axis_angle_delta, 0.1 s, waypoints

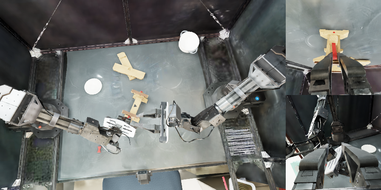R -108 -9 283, 17 98 3, 97 -17 -16, 26. L -61 47 89, 43 -31 -85, 45 89 -9, 8. Camera -222 -22 923, 31 -2 -95, -10 -99 -2

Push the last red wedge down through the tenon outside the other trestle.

right position: 0.0 0.0 0.0; rotation: -0.43 0.69 -0.59 0.4; gripper: 2.6
left position: -0.4 -0.6 -0.9; rotation: 0.90 -0.44 0.08 6.0; gripper: 0.0
